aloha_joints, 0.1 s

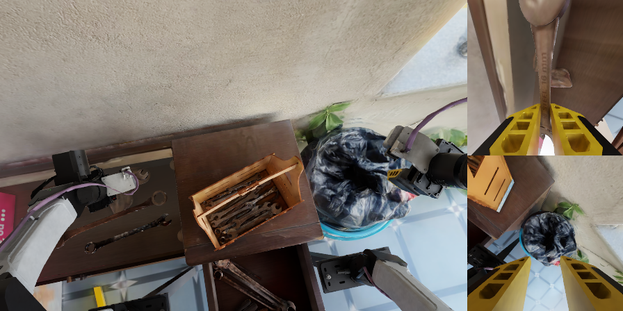R joints -23 68 81 -84 -14 -68, 221 -360 251, 38 11 -92, 70 -69 21, 40. L joints 4 99 55 -28 -3 83, 353 343 25, 31 7 -95, -93 -18 -32, 12. Camera 141 6 758, 31 -6 -95, -19 -98 0
[0.064, 1.730, 0.965, -0.487, -0.055, 1.455, 0.13, -0.405, 1.188, 1.406, -1.464, -0.252, -1.195, 0.42]

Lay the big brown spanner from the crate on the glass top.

[0.076, 1.744, 0.939, -0.457, -0.002, 1.466, 0.00, -0.405, 1.188, 1.406, -1.464, -0.252, -1.195, 0.42]
